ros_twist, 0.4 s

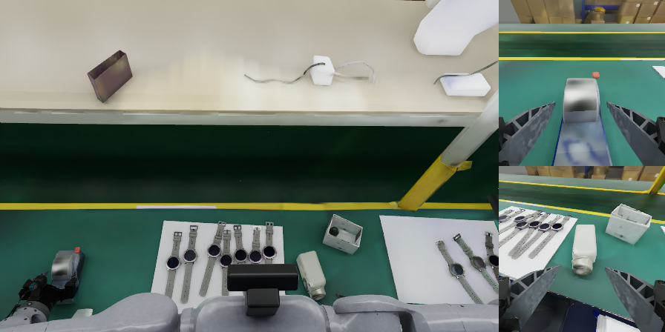R 151 -232 84, 75 18 -64, 24 -97 0, 72. L 242 549 60, 82 2 -57, 2 -100 -1, 82. Camera -104 54 1165, 56 -6 -83, -3 -100 5

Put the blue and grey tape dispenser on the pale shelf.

right_twist: {linear: {x: 0.000, y: 0.000, z: 0.000}, angular: {x: 0.00, y: 0.00, z: 0.00}}
right_gripper: {position: 0.072}
left_twist: {linear: {x: 0.035, y: 0.000, z: -0.025}, angular: {x: 0.00, y: 0.00, z: 0.00}}
left_gripper: {position: 0.082}
